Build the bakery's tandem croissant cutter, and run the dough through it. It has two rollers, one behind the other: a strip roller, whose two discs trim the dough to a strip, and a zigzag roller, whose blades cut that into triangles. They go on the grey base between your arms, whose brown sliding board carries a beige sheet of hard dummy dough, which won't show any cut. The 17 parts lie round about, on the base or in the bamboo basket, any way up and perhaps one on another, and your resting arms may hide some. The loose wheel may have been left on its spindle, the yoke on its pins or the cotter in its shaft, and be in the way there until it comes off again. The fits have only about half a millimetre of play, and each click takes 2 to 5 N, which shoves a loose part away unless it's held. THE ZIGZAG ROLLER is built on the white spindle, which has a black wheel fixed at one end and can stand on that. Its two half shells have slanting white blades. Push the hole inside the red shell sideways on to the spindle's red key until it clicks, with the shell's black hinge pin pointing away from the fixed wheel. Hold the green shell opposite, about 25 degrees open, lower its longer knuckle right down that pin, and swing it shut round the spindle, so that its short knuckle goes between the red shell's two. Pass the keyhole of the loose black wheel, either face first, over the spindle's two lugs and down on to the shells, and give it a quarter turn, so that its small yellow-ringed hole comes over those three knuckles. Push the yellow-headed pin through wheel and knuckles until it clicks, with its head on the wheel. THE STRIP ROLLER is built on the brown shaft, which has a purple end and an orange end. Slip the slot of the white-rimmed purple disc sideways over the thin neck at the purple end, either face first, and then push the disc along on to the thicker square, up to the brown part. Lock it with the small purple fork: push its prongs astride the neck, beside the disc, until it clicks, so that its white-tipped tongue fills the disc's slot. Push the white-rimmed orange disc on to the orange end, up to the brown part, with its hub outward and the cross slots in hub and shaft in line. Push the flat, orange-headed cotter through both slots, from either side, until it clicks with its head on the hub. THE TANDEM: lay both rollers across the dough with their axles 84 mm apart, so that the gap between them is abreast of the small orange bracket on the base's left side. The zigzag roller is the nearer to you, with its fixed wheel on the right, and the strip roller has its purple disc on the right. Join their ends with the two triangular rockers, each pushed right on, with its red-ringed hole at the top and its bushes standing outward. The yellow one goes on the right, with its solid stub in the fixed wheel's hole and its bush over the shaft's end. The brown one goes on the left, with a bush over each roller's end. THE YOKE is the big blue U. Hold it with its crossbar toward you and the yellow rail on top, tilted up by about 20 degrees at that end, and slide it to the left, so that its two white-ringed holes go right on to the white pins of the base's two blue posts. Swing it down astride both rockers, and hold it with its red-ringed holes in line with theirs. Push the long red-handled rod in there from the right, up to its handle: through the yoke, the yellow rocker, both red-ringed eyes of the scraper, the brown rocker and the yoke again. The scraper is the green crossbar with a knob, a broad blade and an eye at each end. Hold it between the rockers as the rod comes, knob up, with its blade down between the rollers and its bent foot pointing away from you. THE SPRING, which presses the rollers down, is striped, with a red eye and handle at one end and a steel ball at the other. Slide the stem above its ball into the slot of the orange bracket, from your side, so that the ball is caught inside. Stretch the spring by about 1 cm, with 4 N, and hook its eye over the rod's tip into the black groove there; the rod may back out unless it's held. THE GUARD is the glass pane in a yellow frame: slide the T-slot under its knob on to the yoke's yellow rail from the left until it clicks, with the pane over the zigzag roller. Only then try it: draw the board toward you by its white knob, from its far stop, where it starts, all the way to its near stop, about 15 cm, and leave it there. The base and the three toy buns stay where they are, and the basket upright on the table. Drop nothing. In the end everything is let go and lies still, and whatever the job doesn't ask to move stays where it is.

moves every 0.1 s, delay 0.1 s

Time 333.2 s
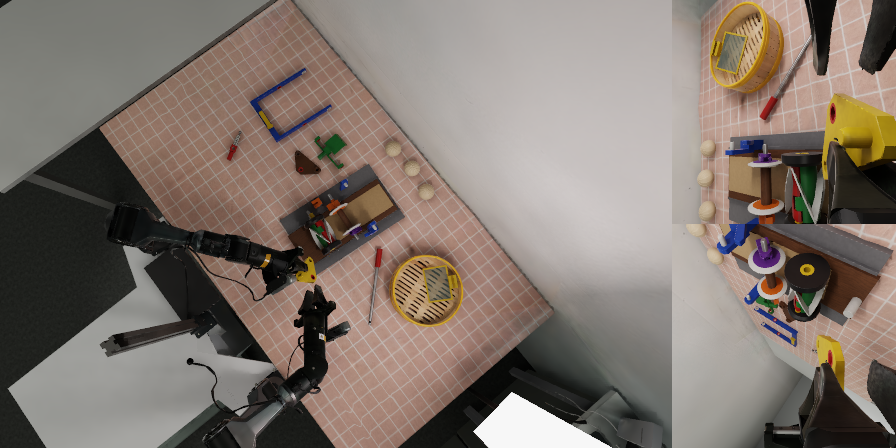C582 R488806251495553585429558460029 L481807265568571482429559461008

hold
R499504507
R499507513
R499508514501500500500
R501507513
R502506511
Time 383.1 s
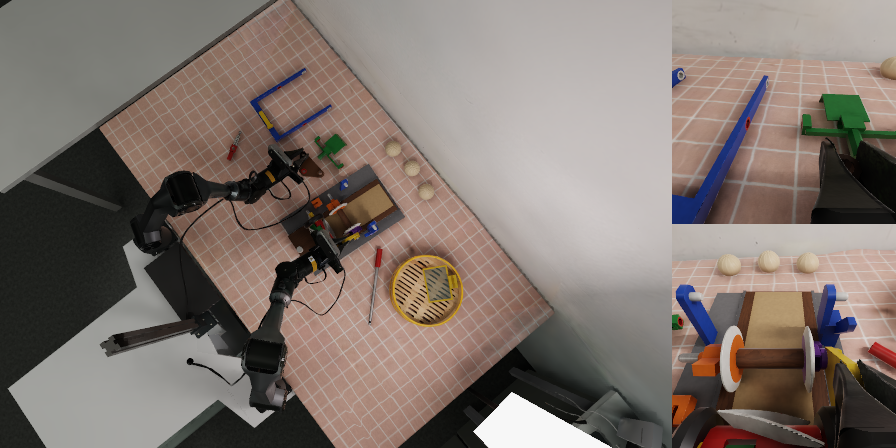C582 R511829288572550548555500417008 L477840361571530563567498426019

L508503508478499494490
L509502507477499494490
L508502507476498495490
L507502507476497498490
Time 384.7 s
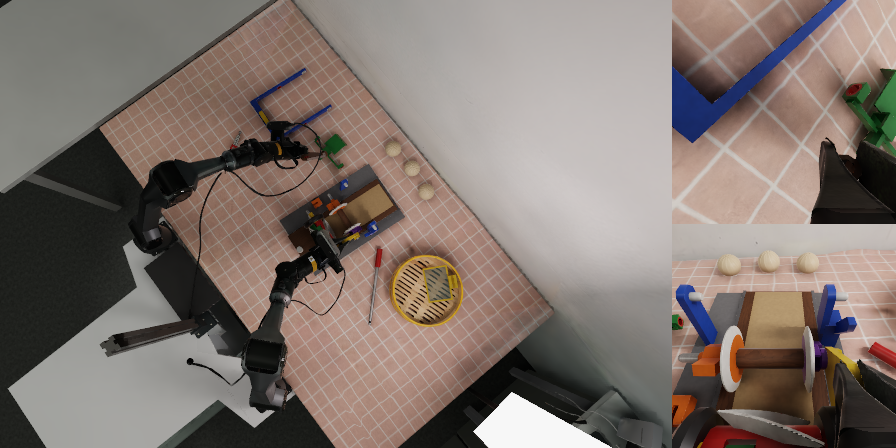C582 R511829288572550548555500417008 L475844364550581529586452484019

L494501476480488509490
L496502470480489509490
L498503466479489509490
L499503462479488510490
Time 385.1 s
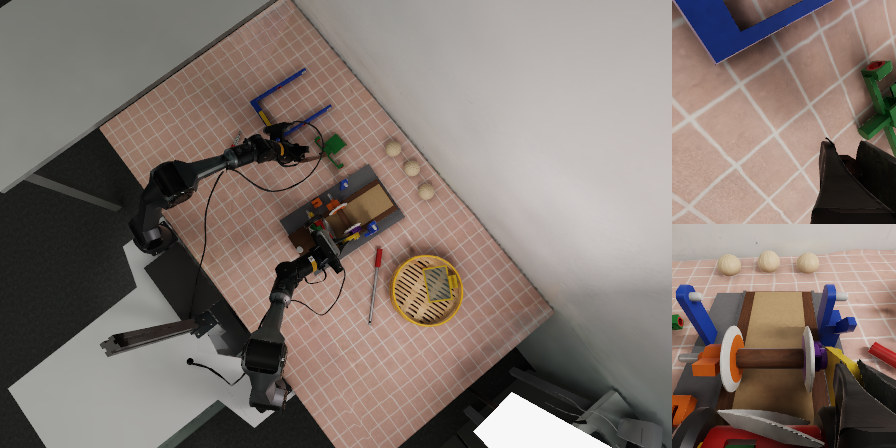C582 R511829288572550548555500417008 L473842358540590517591458506019

L499504459478488510490
L499503455479487510490
L499503454479487510490
L500502452479487511490
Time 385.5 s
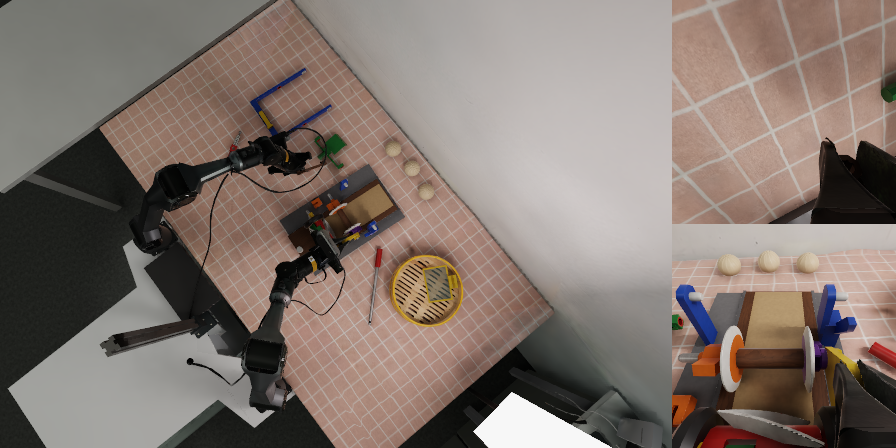C582 R511829288572550548555500417008 L473841346531595502591470528019

L500501453480488511490
L499501465485492509490
L498501469488493508490
L498502472489494508490
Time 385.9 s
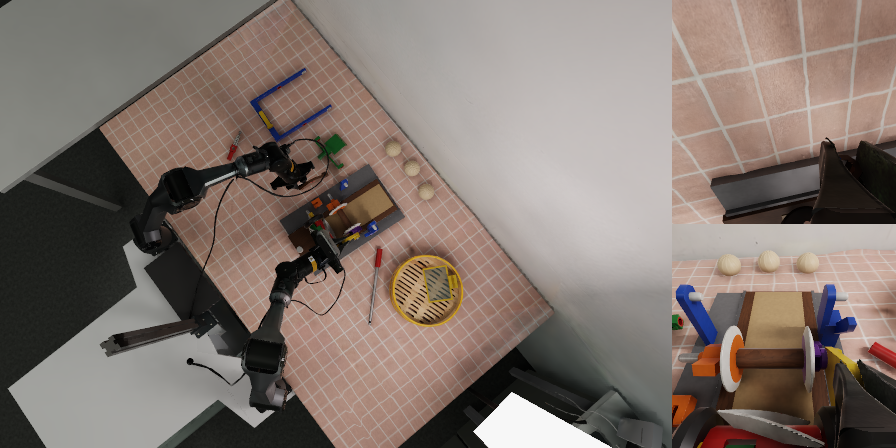C582 R511829288572550548555500417008 L474840333524596489588483544019

L498502472489494508490
L498502474490495507490
L498502481493497506490
L499502485495498505490
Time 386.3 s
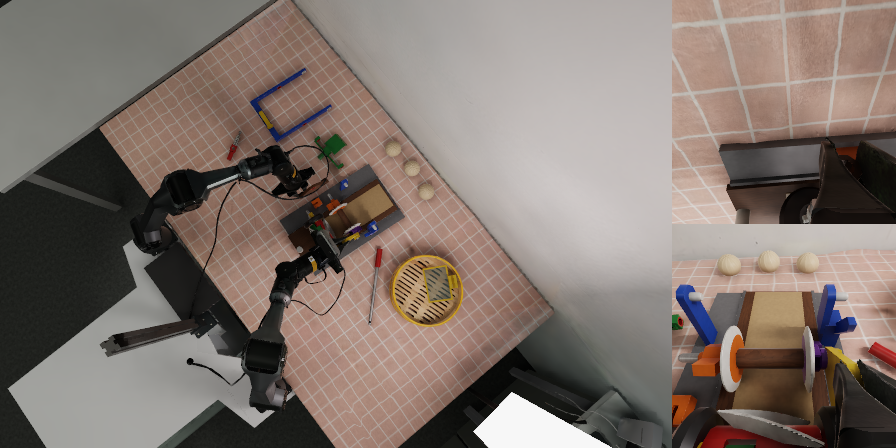C582 R511829288572550548555500417008 L474840327520596481586492551019

L500502486496499504490
L500503486496500504490
L500503485496500504490
L500503485497500504490
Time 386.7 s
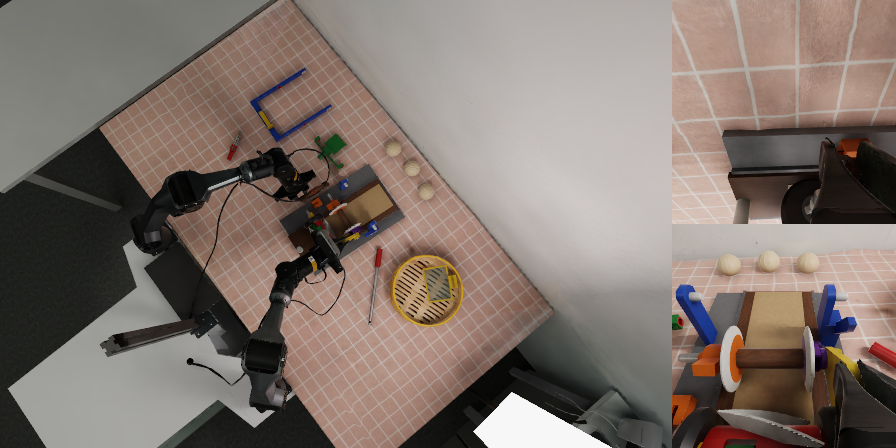C582 R511829288572550548555500417008 L475839324519596479585495553019

L501502486497500504490
L500502488497500504490
L499503491497500503490
L498503493498500503490
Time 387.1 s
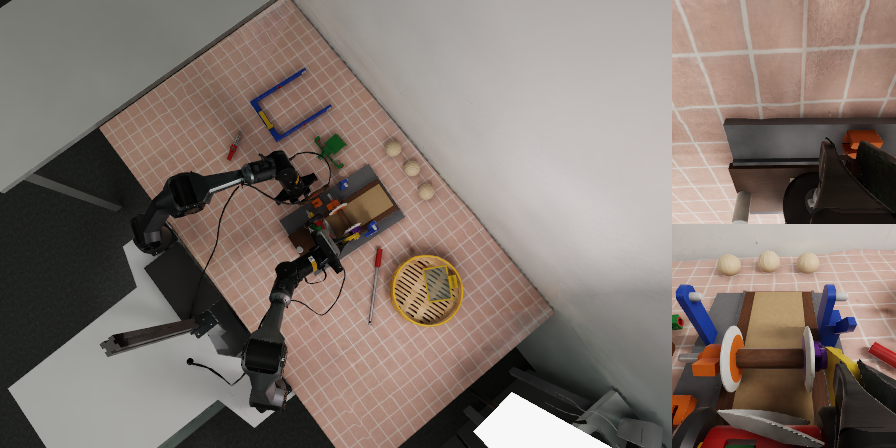C582 R511829288572550548555500417008 L476839321518596478584497554019

L498504494498501503490
L497504495498501503490
L497504495498501503490
L498503496
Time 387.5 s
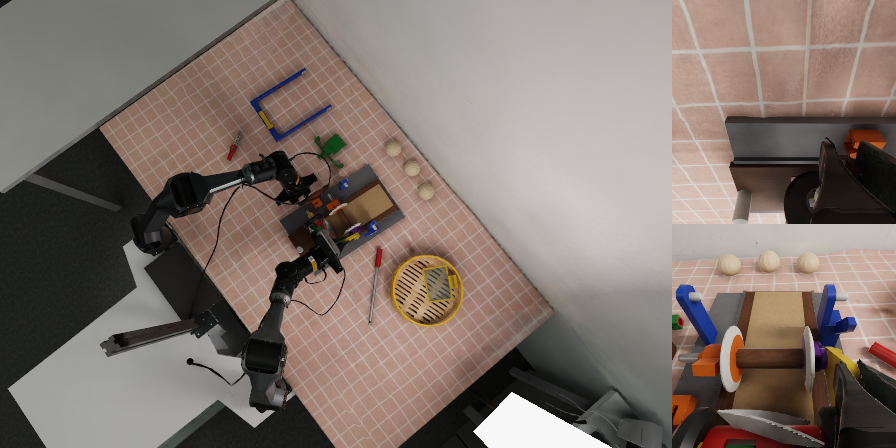C582 R511829288572550548555500417008 L476840321517596477584498554019

L499501497
hold
hold
hold
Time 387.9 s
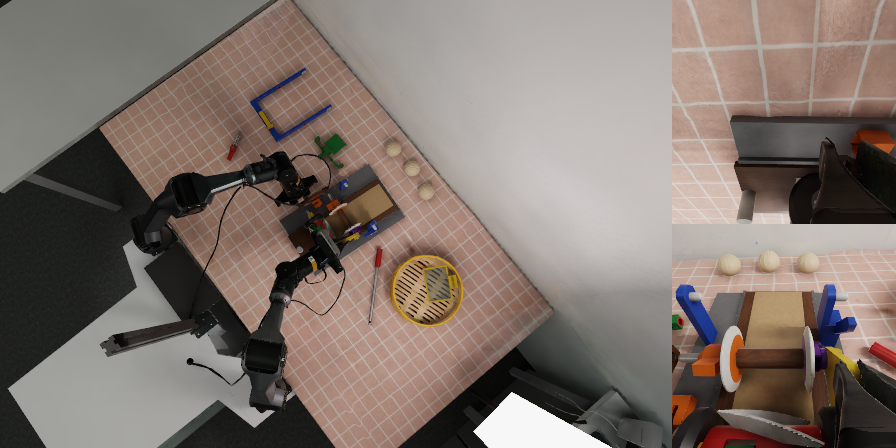C582 R511829288572550548555500417008 L475840320515596476584500554019

hold
L501501499
L501501497
L502501496
L503501496
L502500497
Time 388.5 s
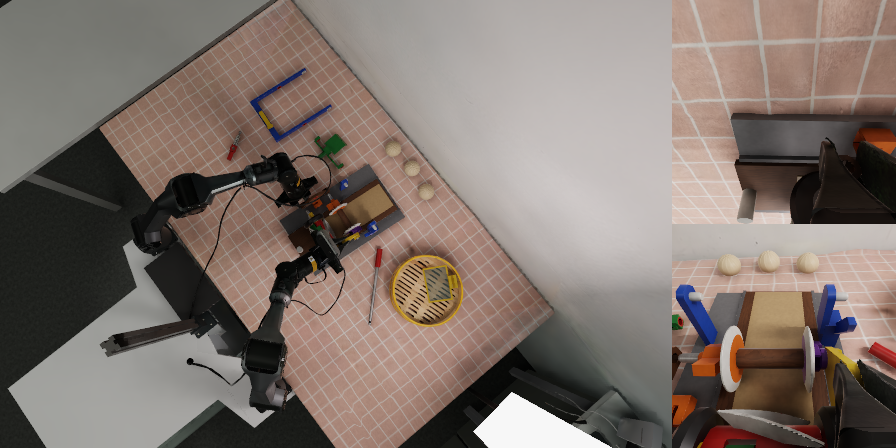C582 R511829288572550548555500417008 L476840319515596476584500554019

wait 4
L501500500
L502500500501500499490
L503499499
L503500498
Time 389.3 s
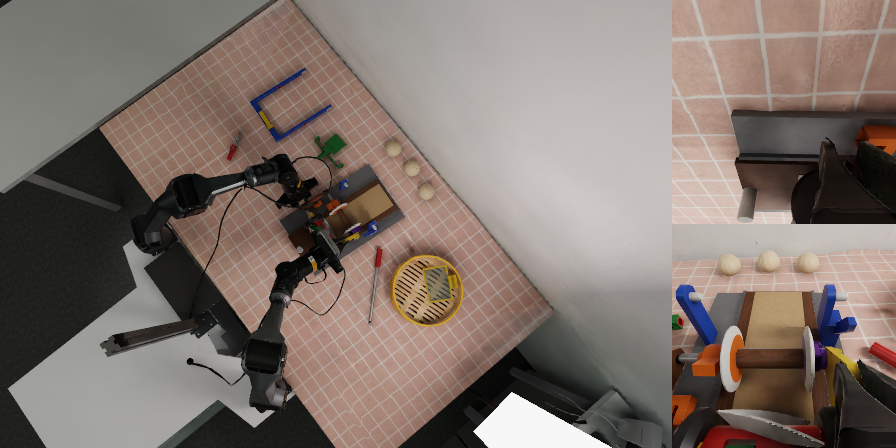C582 R511829288572550548555500417008 L476840318515596476584501554019

L502500498
L503500498
L502500499
hold
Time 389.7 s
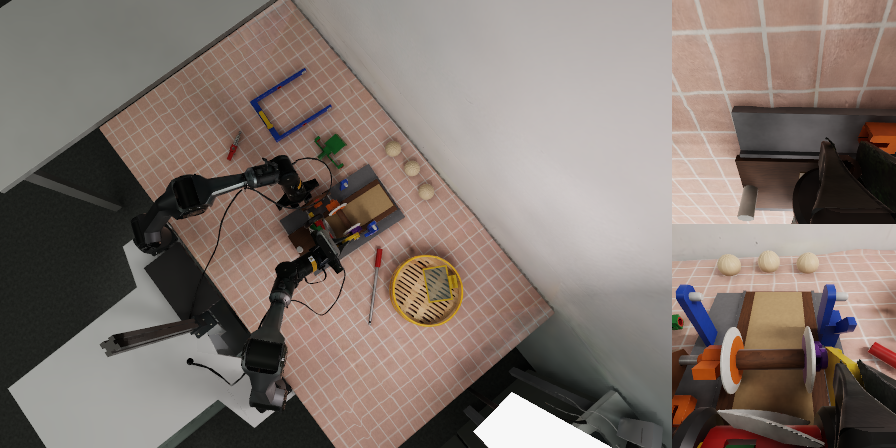C582 R511829288572550548555500417008 L476840317515596475584501554019

hold
hold
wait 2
L501500499
L500500498500499499490
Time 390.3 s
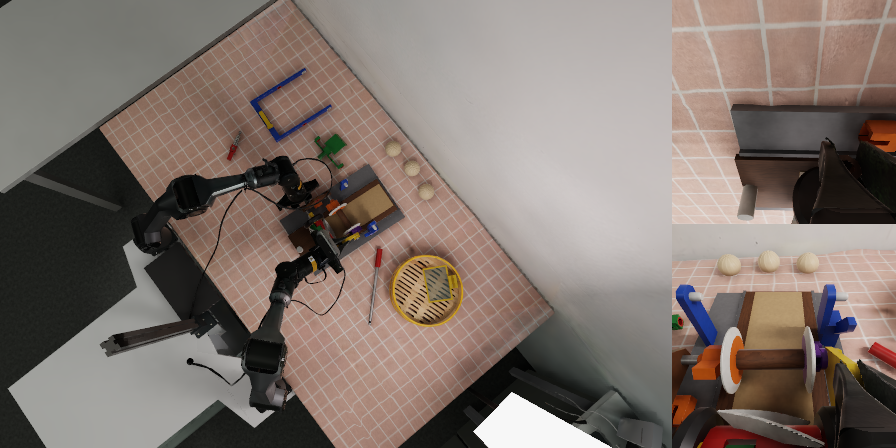C582 R511829288572550548555500417008 L477840316515596476584500554019

L500500497
L500500497
L500500496
L500499495
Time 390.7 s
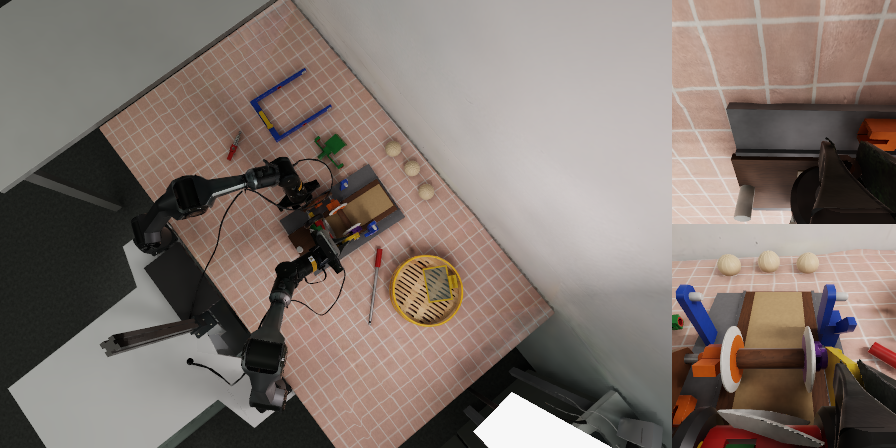C582 R511829288572550548555500417008 L477841316516596476584499554019

L500499496
L501499495
L501499496
L500499496
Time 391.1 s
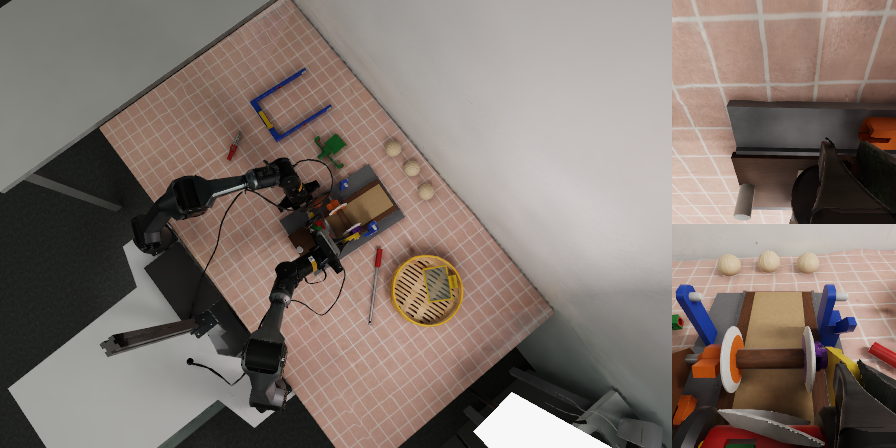C582 R511829288572550548555500417008 L477841315516596476584500555019

L500499496
L500500496
L500499496
L500500497
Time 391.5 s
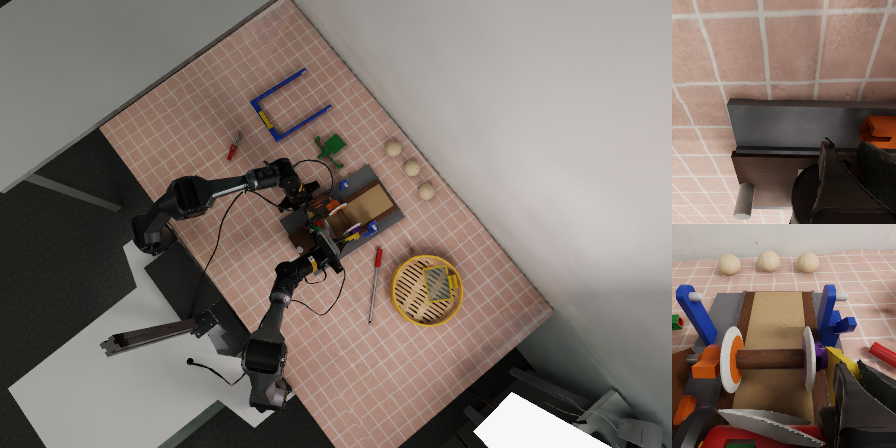C582 R511829288572550548555500417008 L478840315516596476584500555019

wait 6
L500500499
R500499500 L501500497
L502500496
R501499500 L502500495
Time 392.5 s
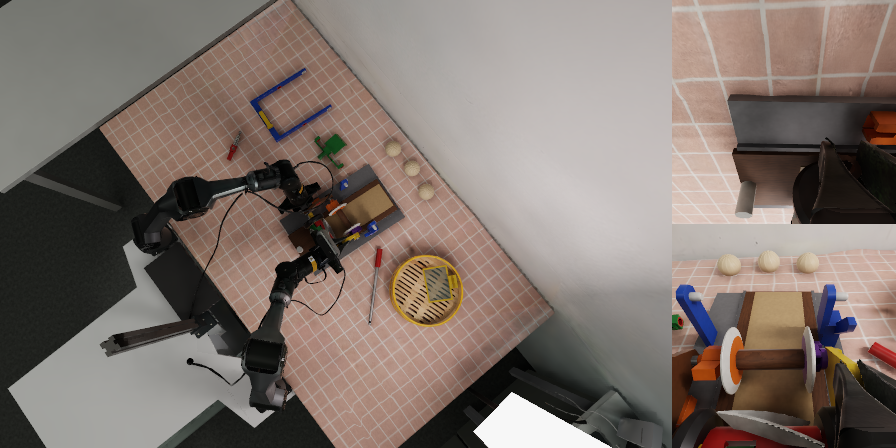C582 R511829288572550548555500417008 L478840314516596476584500554019

R501499499 L503500495
L504499495
L505499496
R500500500 L506499497
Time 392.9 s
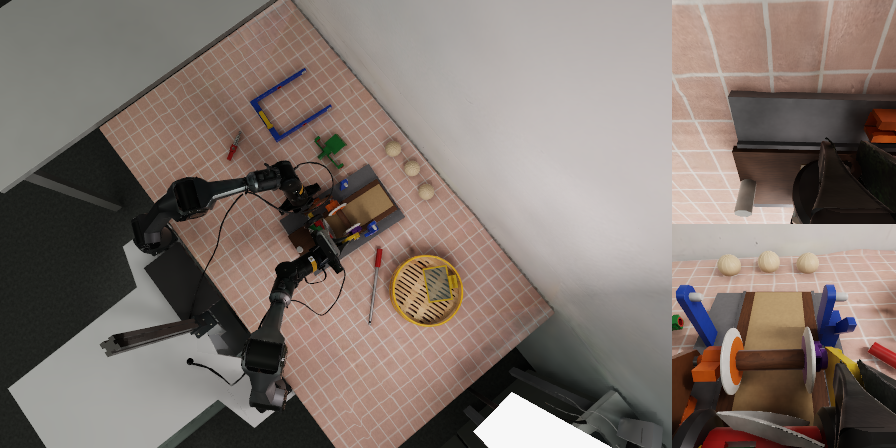C582 R511829288572550548555500417008 L478840313516596476584500555019

L506500498
L504500498
L503499498
L503500498
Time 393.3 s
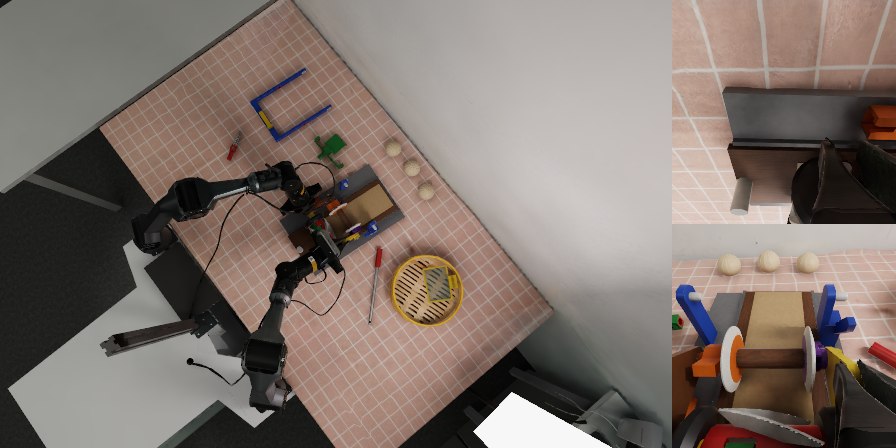C582 R511829288572550548555500417008 L479840313517596476583499555019

L502500498
L502499498
L502500498
L502500498
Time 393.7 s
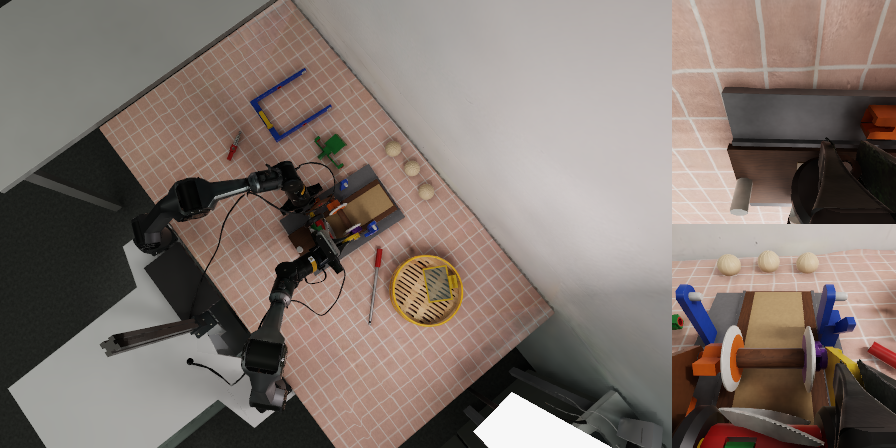C582 R511829288572550548555500417008 L480840313516596476584500555019

L501500498
L501500498
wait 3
R500500500500500500517 L500500499500501500517
R500500500500500500517 L500500500501501500517
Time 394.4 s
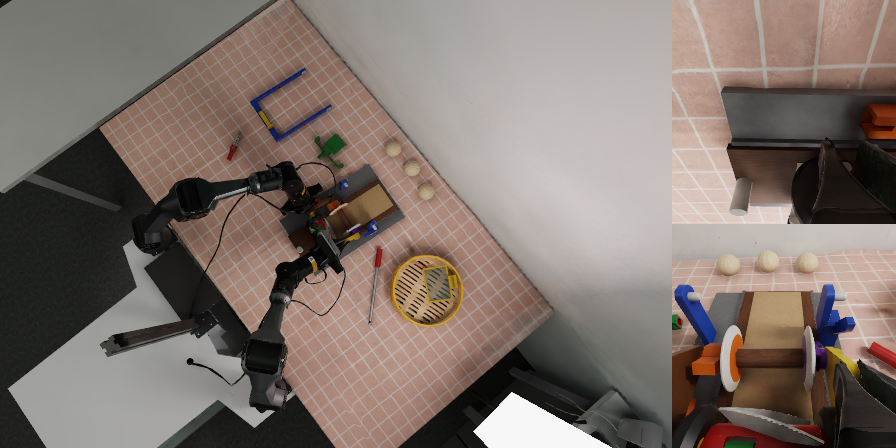C582 R511829288572550548555500416010 L480840313516596476584499555021

R500500500500500500513 L500500500501500500514
L499501503
L498501503
L498501503
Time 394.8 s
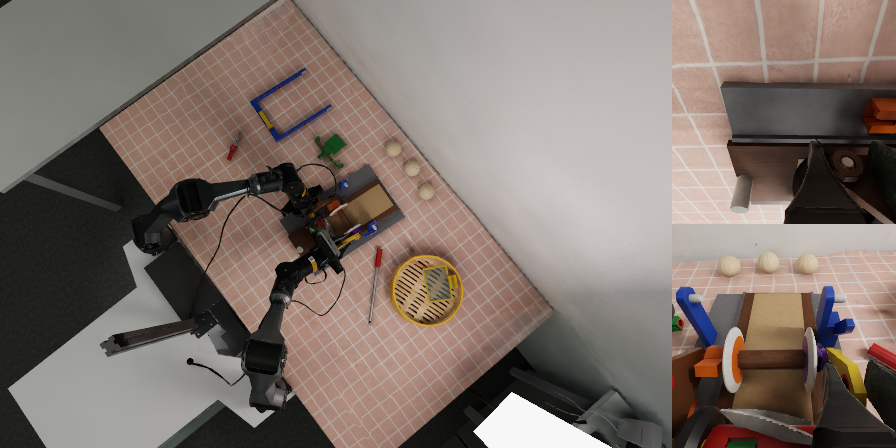C582 R511828288572550548555500416024 L480840312516596476584499554035

L498501503
L498501503
L498501502
L498501502
L499501502
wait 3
R500501500500500500476
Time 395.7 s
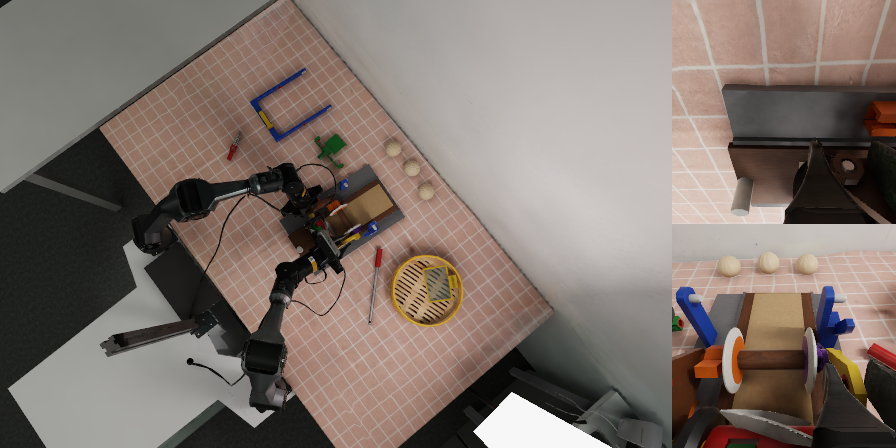C582 R511828288572550548555500416024 L480840312516596477584499554036

R500501500500500500476
R500501500500500500490
R500501500500500500494
R500501500500500500494
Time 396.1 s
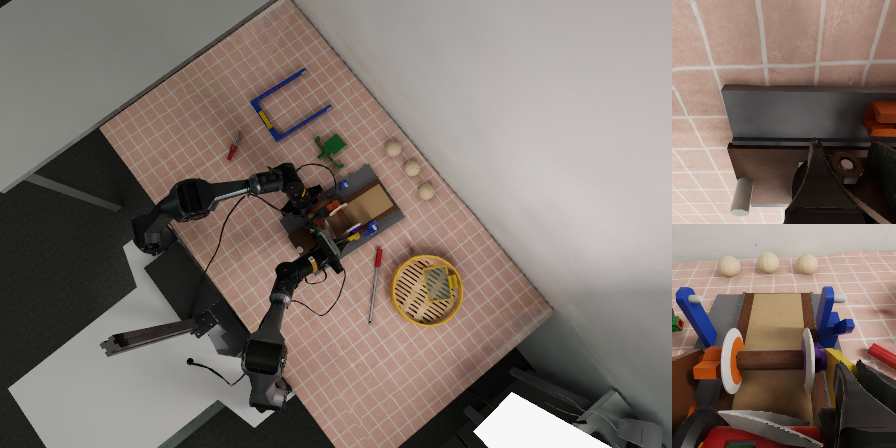C582 R512828288572550548555501416008 L480840312516596477584499554036

R500501500500500500494
R501501500
R501501501
R502501501
R502500501
R501501502
R501500501
R501500501
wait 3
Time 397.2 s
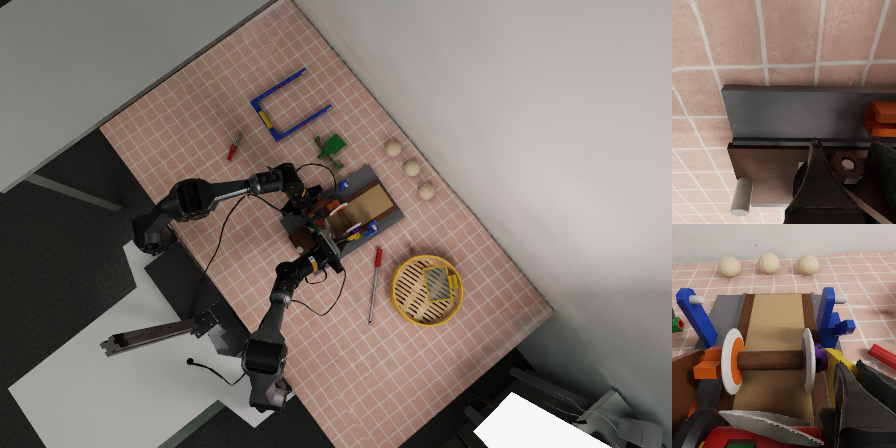C582 R512828288572550548555501416008 L480840312516596477584499554036

hold
hold
hold
R500500501500499500519
R500500500500500500519
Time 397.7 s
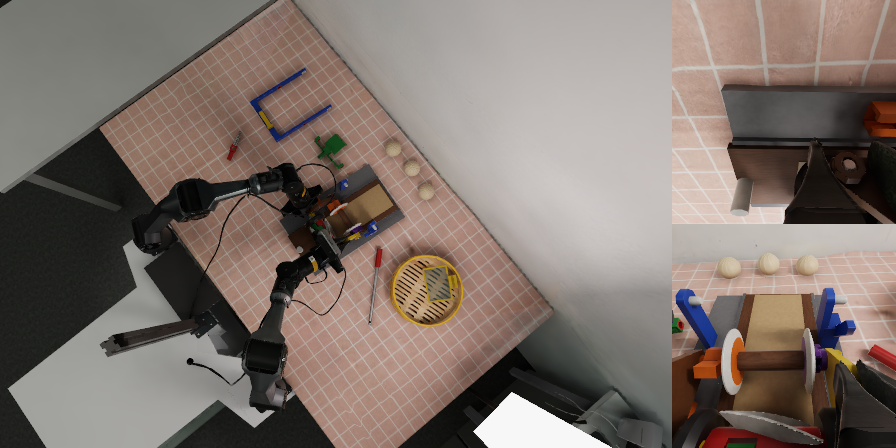C582 R512828288572550548555501416010 L480840312516596477584499554036

R500500500500500500513
hold
R501498499
R501499499
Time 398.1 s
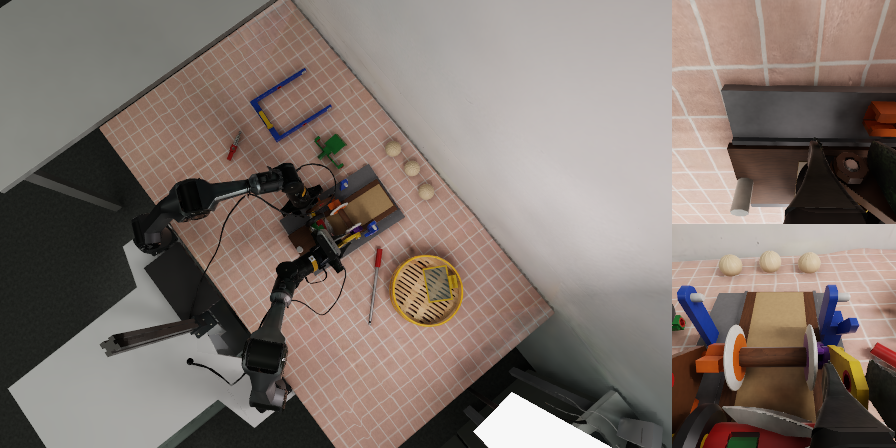C582 R512829288572550548556501417025 L480840312516596477584499554036

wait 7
R492494494 L499497501
R483489489 L499494502
R481478499503496501509 L498491502
R481471512506492502509 L498488502
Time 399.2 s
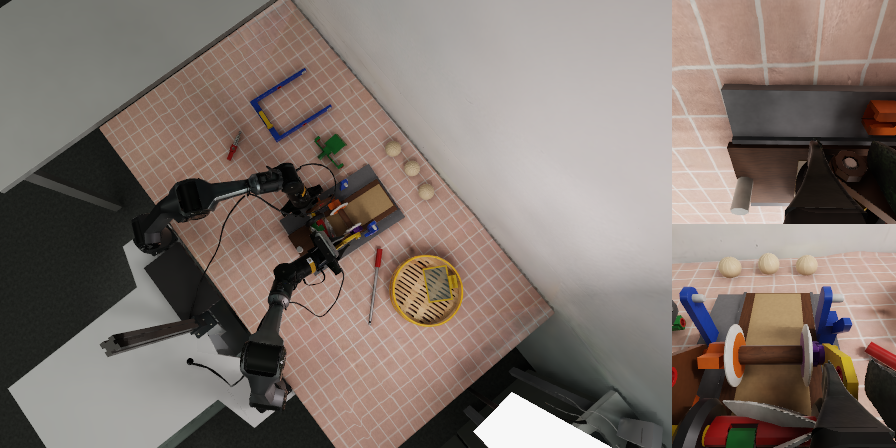C582 R509827287572549549556501417027 L480840312516596477584499554036

R487478513505493502505 L498490502
R492479522506490503500 L498490502
R495476530507487503500 L498490502
R497470537509484502500 L497489502
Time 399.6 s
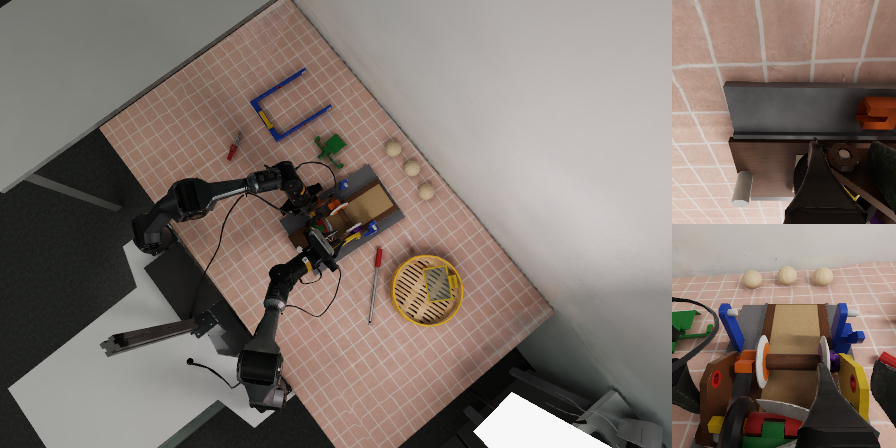C582 R506820291567548557561506421034 L480838313517596477584498554036

R497477527507488501500 L498491501
R497475525506488501500 L498491502
R498472527506486501500 L497491503
R499468530507485501500 L496490503
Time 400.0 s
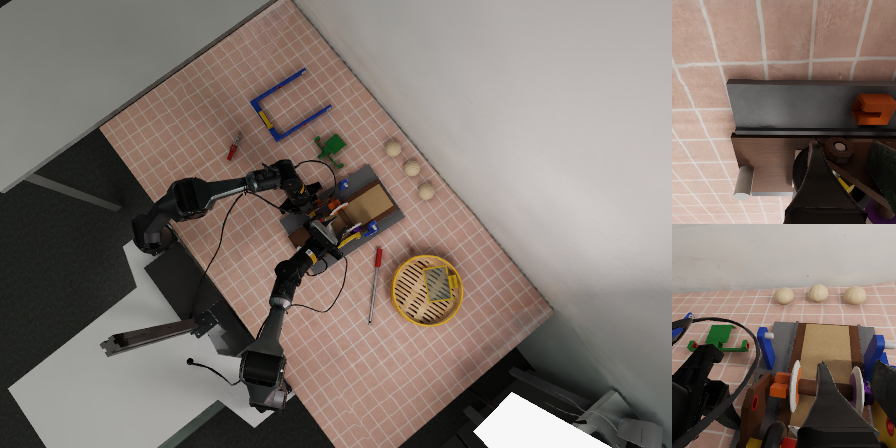C582 R506813300559544568571512431034 L479836314517596477584498554036

R500464531505482499500 L496487504500501499500
R500464530504479499500 L495485505
R500473523502482499500 L496487504501501499500
R502480517497481497500 L493486505501502498500
